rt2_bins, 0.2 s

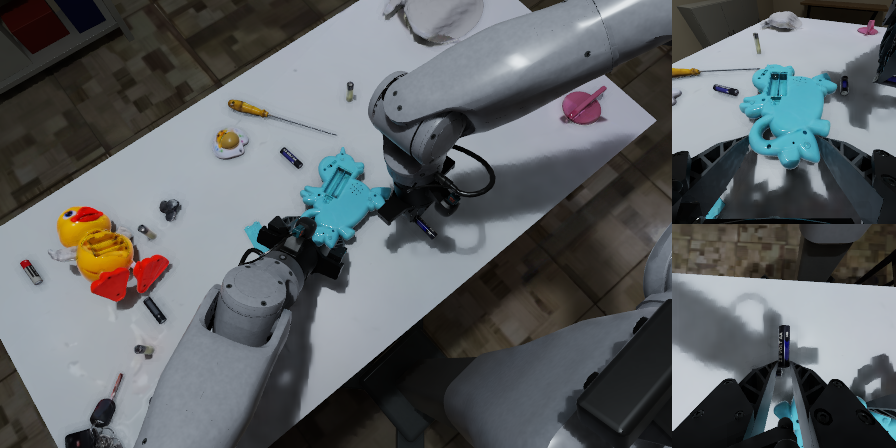R 298 -100 62, -23 0 -97, -1 100 0, 13. L 394 36 27, 28 -66 -70, -92 -39 0, 77. Camera 211 157 747, 23 -20 -95, -66 -75 0

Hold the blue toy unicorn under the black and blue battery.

0 128 128 128 128 128 128 255 128 128 126 128 128 128 144
